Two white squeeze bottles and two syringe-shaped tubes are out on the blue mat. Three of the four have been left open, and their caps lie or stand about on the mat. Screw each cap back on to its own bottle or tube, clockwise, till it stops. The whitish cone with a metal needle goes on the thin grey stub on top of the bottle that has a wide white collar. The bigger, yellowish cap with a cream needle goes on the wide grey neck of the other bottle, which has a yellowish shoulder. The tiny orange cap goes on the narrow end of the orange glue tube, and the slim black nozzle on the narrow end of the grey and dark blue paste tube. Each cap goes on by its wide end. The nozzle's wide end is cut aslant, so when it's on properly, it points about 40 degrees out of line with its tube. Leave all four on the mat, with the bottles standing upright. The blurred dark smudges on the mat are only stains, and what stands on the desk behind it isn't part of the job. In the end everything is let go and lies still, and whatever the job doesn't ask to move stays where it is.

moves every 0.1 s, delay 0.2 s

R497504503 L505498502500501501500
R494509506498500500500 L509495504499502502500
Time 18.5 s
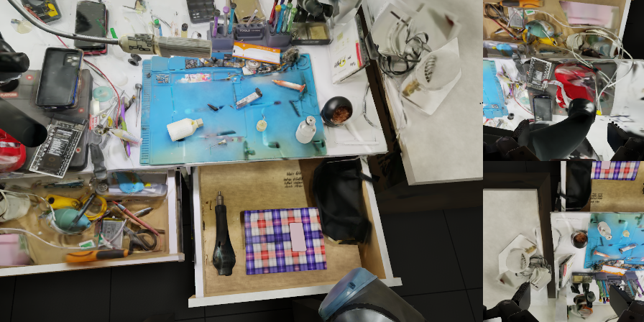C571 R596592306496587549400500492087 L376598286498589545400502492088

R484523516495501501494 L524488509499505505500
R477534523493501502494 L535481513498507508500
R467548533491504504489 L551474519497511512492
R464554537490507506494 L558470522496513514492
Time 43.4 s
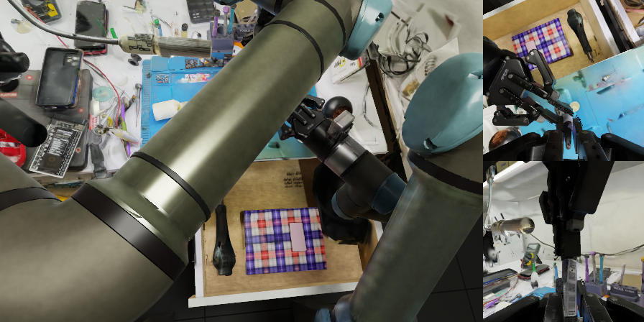C571 R526655343432505573573511567017 L525646344508597477411517542013

L500504499503548489490
L500504499503549489490
L500504500503549489490
L500504500503548489490
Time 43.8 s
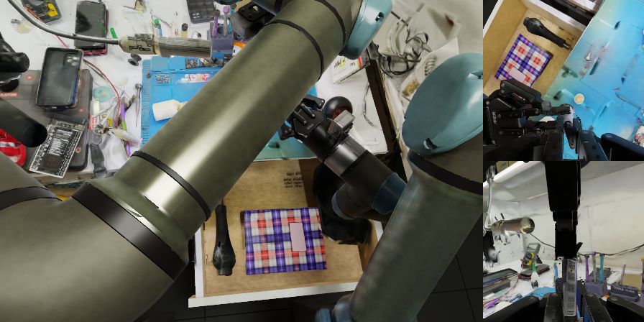C571 R526655342432505573573511567017 L525646344508597477454524585013

L500504500503546489490
L500503499502538491490
L500503499502531493490
L500503499501518496490
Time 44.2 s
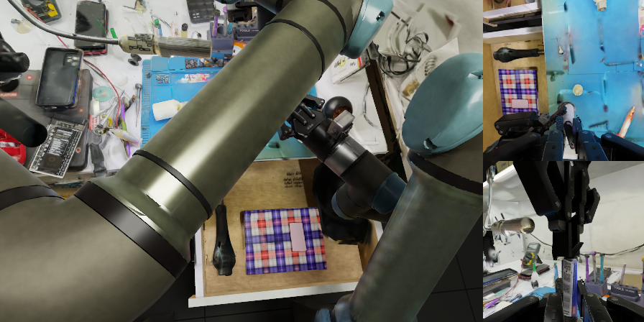C571 R525655342432505573573511567017 L525646344508597477516522596013

L499503499500511498490
L499503499500503500490
L499503499
L499503499
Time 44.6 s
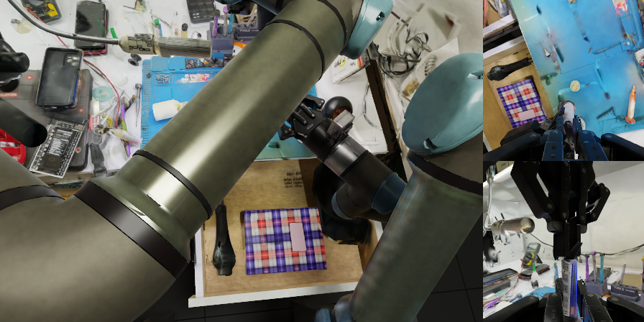C571 R525655342432505573573511567017 L525646344508597477529520594013

L499503499
L499503499
L499503499
L499503499
L499503499
L499503499
L499503499
L499503499
L499503499
L499503499
L499503499
L499502499
L499500500
L499499500
L499498501
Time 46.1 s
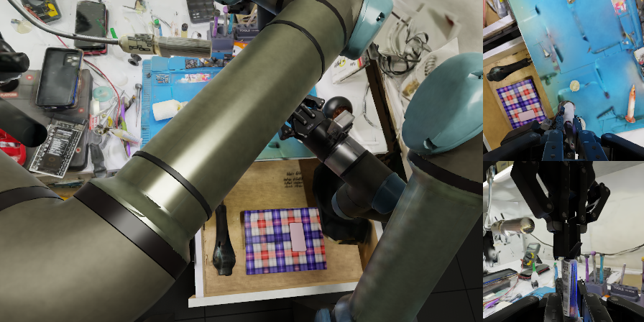C571 R526655342432505573573511567017 L525646344508597477529520594013

L499497501
L499497501
R500502500 L499498501
R500503500 L499498501
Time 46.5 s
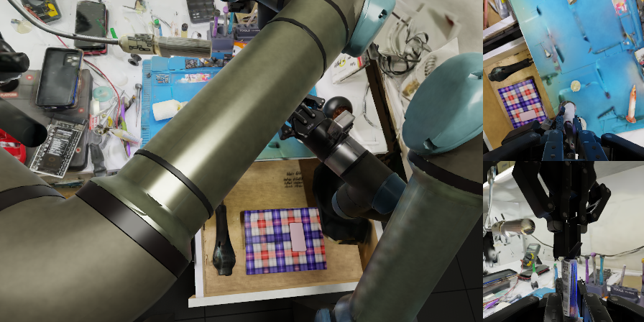C571 R526655342432505573573510567018 L525645344507597476529520594013

R500503500 L499499501
R500503500 L499499501
R500503500 L499499501
R500503500 L499499501
R500503500 L499499501
R500503500 L499499501
R500503500 L499499501
R500503500 L499499501
R500503500 L499499501
R500503500 L499499501
R500503500
R500503500 L499499501
R500503500
R500503500 L499500501500501500490
R500503500 L499502501500507499490
R500503500 L499503500501512497490
R500503500 L499504500502526494490
R500502500 L499504499503536491490
